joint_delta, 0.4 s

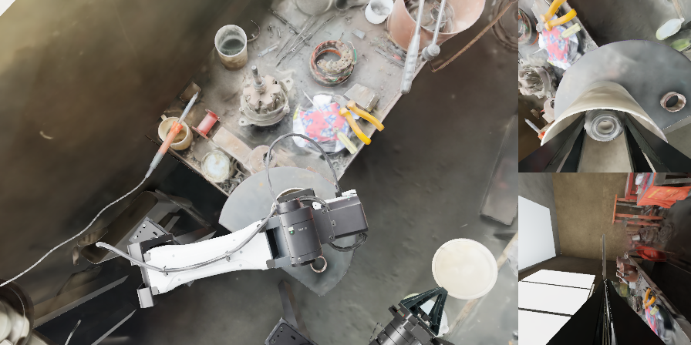R joints -7 40 25 20 0 85, 309 -270 315, 99 -13 8, 7 -10 -99, 3. L joints -39 105 118 -92 -5 -1, 289 17 267, 22 -5 -97, -60 -80 -9, 49. Camera 240 96 982, 8 6 -99, 59 -81 0

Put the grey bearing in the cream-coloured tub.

R500500500500500500497 L505498477501501499484
